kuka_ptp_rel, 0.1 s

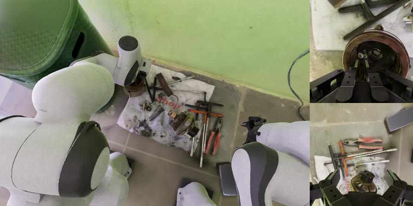R joints -1 -41 1 -153 0 113 45, 335 -228 335, 3 0 -100, -100 0 -3, 85. L joints 7 11 0 -137 9 148 39, 501 304 118, 1 8 -100, -99 -11 -2, 10. Camera 231 80 921, 20 7 -98, 34 -94 0

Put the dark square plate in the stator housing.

L: PTP_REL {A1 -0.30, A2 -2.17, A3 -0.67, A4 -1.62, A5 -0.43, A6 -0.58, A7 0.17}
L: GRIP(9.9)
